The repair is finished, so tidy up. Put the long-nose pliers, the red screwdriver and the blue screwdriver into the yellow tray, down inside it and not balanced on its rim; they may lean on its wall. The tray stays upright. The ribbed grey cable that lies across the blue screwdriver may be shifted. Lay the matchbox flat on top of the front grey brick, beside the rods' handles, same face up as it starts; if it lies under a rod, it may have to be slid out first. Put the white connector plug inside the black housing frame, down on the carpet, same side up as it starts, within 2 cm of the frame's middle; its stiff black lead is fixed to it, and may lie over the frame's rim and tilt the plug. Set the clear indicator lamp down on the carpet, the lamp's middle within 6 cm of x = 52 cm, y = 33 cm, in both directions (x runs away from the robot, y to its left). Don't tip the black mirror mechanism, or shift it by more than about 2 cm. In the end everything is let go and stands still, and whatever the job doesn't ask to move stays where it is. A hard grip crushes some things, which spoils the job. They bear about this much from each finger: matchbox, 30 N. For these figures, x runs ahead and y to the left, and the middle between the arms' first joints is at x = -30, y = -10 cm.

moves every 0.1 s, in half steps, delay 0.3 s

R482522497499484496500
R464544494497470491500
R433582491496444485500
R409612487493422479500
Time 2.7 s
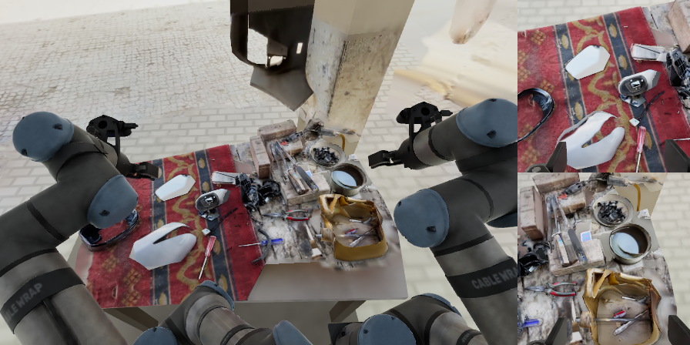C549 R585629373498586550600501502088 L417633366499589546600499503087

R389638484492404474460
R375654482493394470460
R369662481491386470460
R365666480491384468490
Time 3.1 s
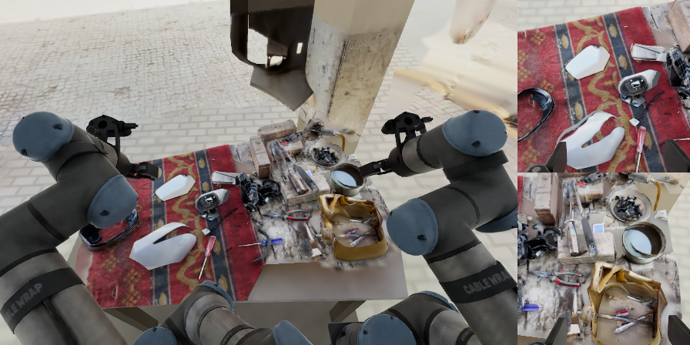C549 R578637372493588548598496522088 L417633366499589546600499503087

R366670478491382468460
R366670478491382468470
R366672476491382468485
R366672476491382468486
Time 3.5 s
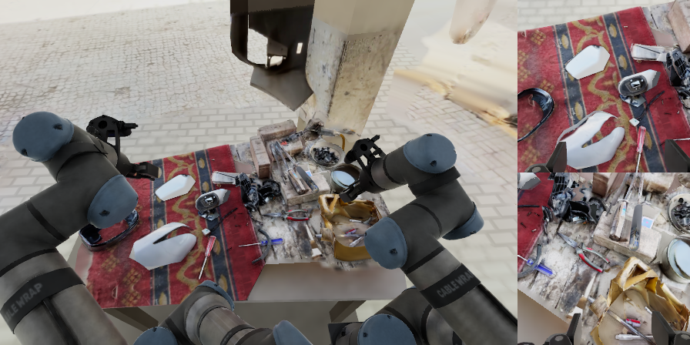C549 R563656370484591539577486563057 L417633366499589546600499503087

R366672476491382468490
R366672476491382468500
R366670476489382468500
R366670476489382468500
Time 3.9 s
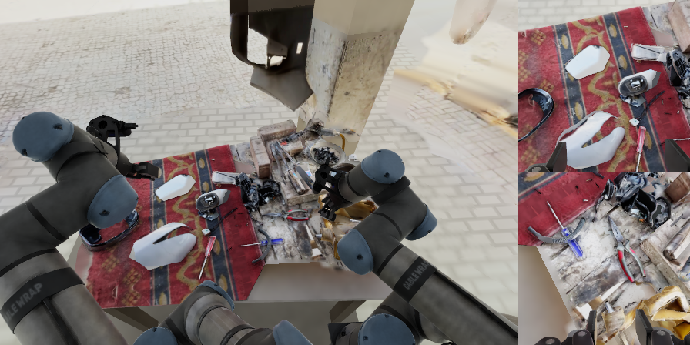C549 R547676368481595526535482592036 L417633366499589546600499503087

R368672477489382468500
R368672477489382470500
R372668477491386470500
R376662478491388470500
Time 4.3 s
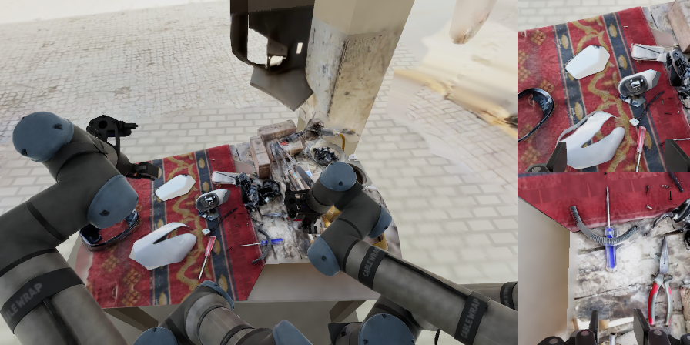C549 R531697365484598513485484598034 L417633366499589546600499503087

R395634483492406476500
R413610486493422481500
R441574490496448487500
R462546494497468491500
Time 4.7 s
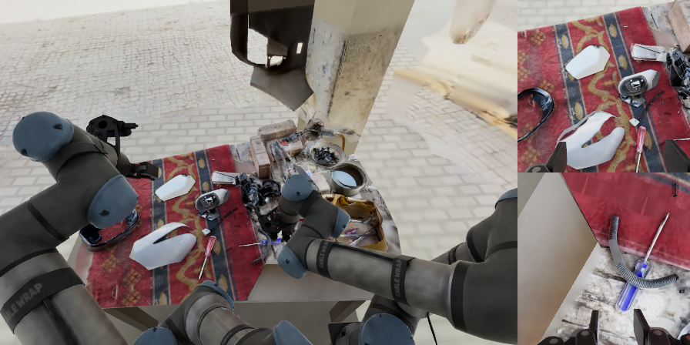C549 R516717363493600503440493580034 L417633366499589546600499503087

R480526499499482496500
R488512500500492498500
R494506501
R496502501
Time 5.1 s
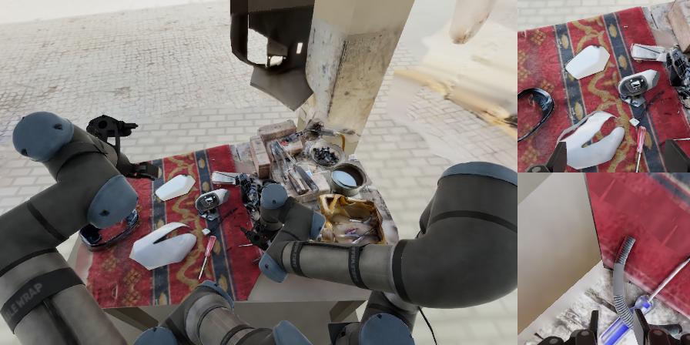C549 R508727361499600500422500562034 L417633366499589546600499503087

hold
hold
hold
hold
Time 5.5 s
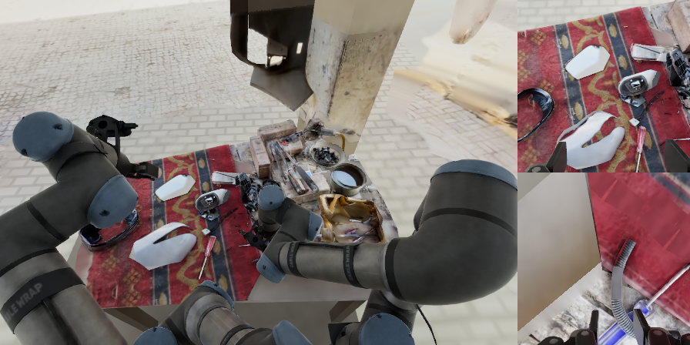C549 R507729361500600500420500560034 L417633366499589546600499503087

hold
R500524500500498500500
R500548502
R502574502500496500500
R504592501498494500500
R504586501
R504576501
R504562501
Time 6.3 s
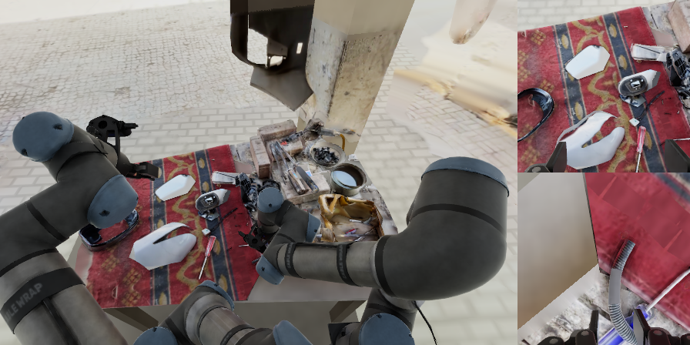C549 R506733362500600500420500560034 L417633366499589546600499503087

R504554499
R504538499
R504526499
R504514499500500500466
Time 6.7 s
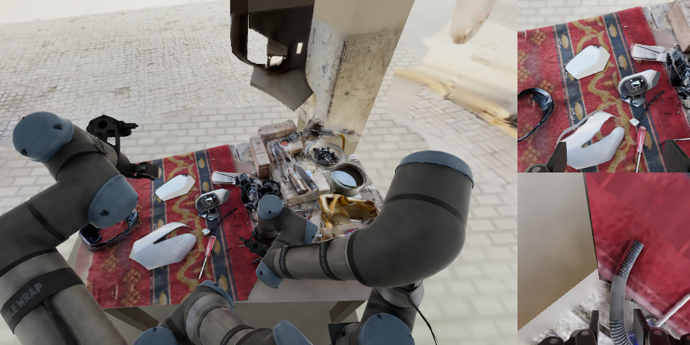C549 R506742362500600500419500558034 L417633366499589546600499503087

R504506499500500500466
R502500498500500500466
hold
R502498500500500498474
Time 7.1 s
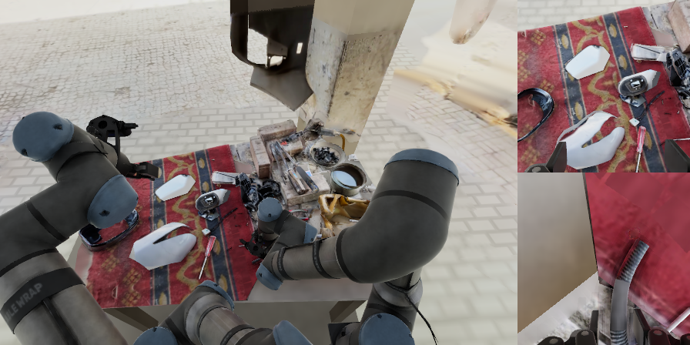C549 R506746362500600500418500558034 L417633366499589546600499503087

R502496500500500498483
R502484500500500498483
R500472500500500500483
R498456502
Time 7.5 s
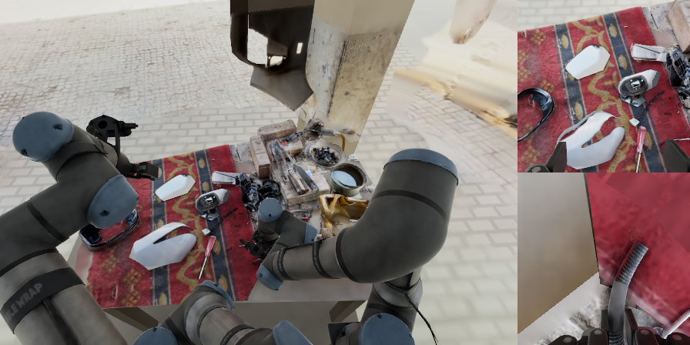C549 R506746362500600500418500558018 L417633366499589546600499503087

R498446502
R498456500
R498468500
R498480500
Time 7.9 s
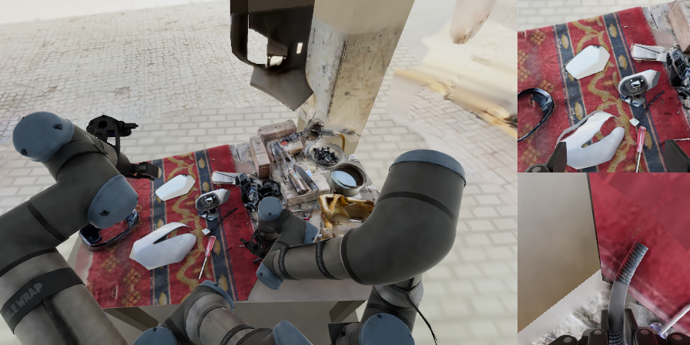C549 R507743362501600500418501558018 L417633366499589546600499503087

R498488502
R498494502
R498496502
hold
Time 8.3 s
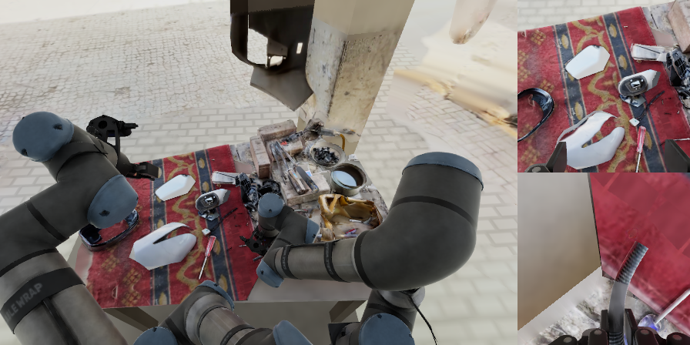C549 R507739362500600500418500558018 L417633366499589546600499503087

hold
hold
hold
R502504474
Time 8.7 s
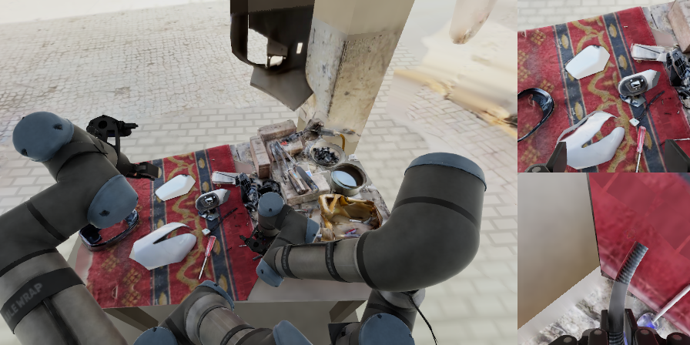C549 R507738362500600500418500558018 L417633366499589546600499503087

R502504450
R505506408
R506506375
R507508371
R508510378
R507524410
R506536440
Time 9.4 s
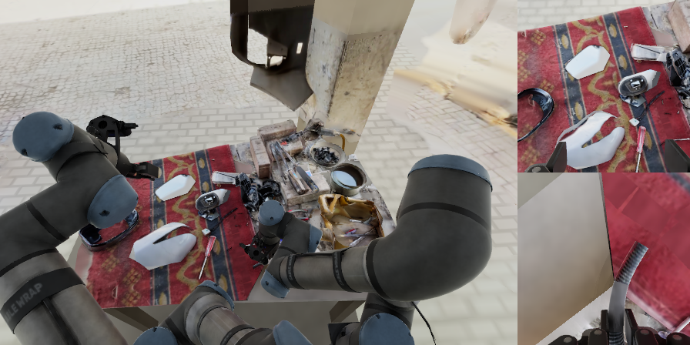C549 R507739353500600500418500558018 L417633366499589546600499503087

R504542464
R503542480
R504532490
R503522494
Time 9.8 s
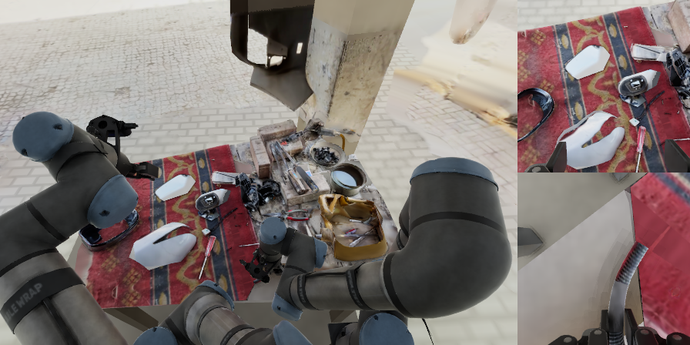C549 R507741341500600500418500558018 L417633366499589546600499503087

R503512496500500498519
R502506498500500498519
R502502498500500498519
R502502498500500500519
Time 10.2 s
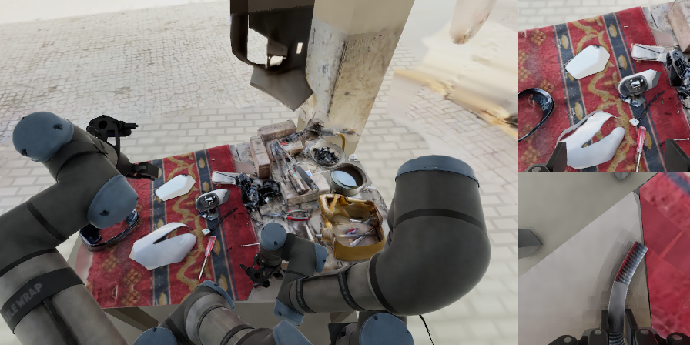C549 R508745340500600500418500558018 L417633366499589546600499503087

R502502498500500500518
hold
hold
hold
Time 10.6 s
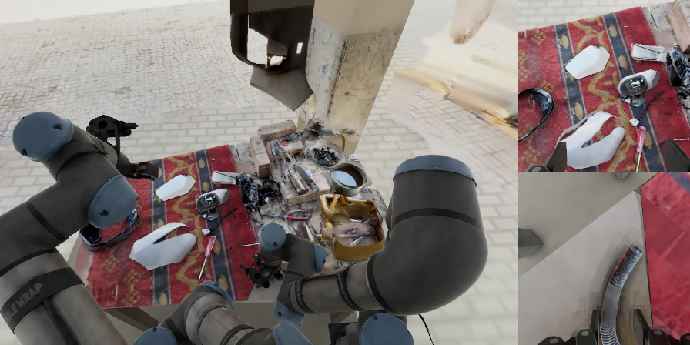C549 R508745340500600500419500558035 L417633366499589546600499503087

hold
R500472502
R499446504
R501428531500520500500
R503420559500542500500
R510430603500572500500
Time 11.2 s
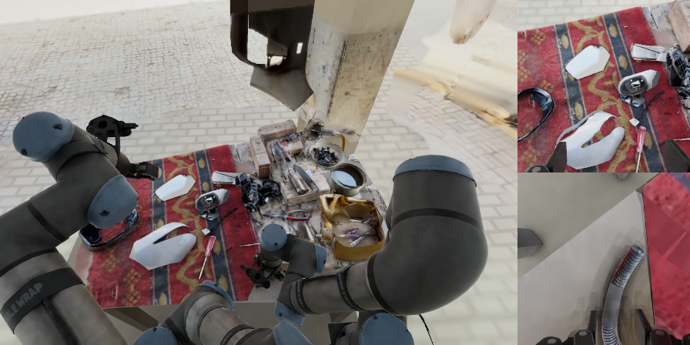C549 R508745339500600500419500558036 L417633366499589546600499503087

R514440638500596500500
R518450661500610500500
R521458672500616500500
R520468653500602500500
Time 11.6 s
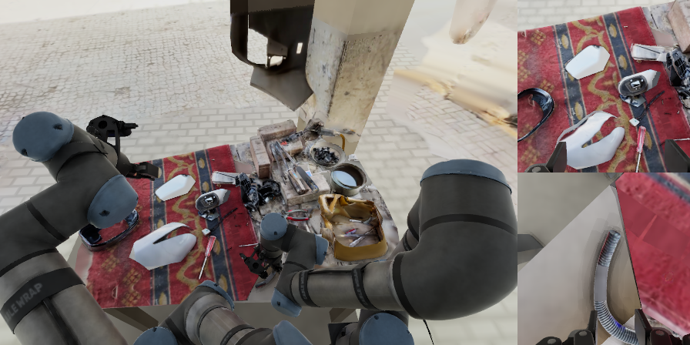C549 R508737345500600500428500569036 L417633366499589546600499503087

R517474630500588500500
R512484589500560500500
R507490556500538500500
R505494531500520500500
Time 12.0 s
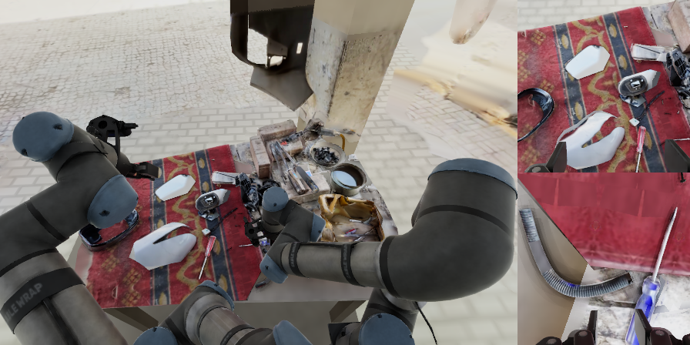C549 R510732364500600500466500594036 L417633366499589546600499503087

R503496517500510500500
R503498509
R501498504
hold
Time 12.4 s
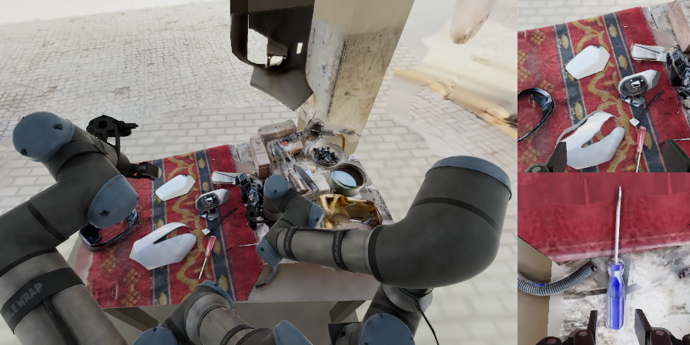C549 R511730373500600500485500599036 L417633366499589546600499503087

hold
hold
hold
hold
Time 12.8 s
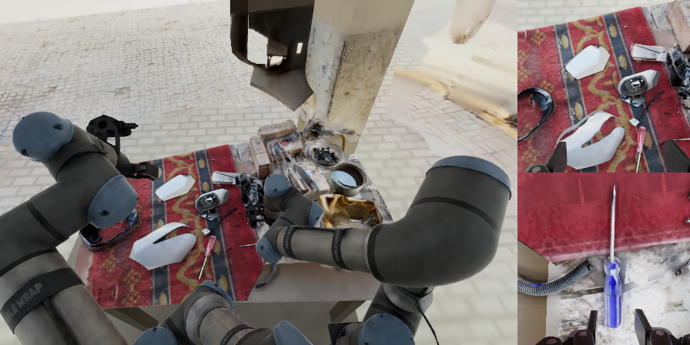C549 R512730373500600500487500599036 L417633366499589546600499503087

R498524500
R496550499
R494574499500502500500
R494592497
R495584495
R497574495
R497562495
R498552498
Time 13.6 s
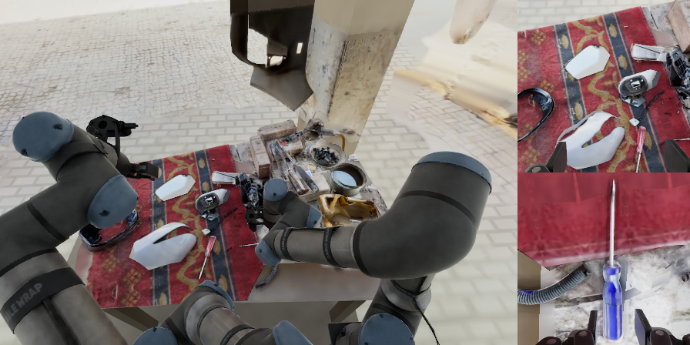C549 R511737374500600500487500599036 L417633366499589546600499503087

R498538498
R500524498
R500512498500500500464
R500504498500500500464
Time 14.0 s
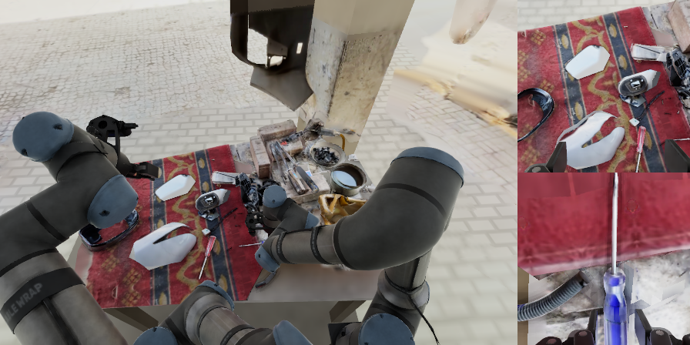C549 R511745373500600500488500599036 L417633366499589546600499503087

R500500498500500500464
hold
R500498498500500500472
R500498498500500500478
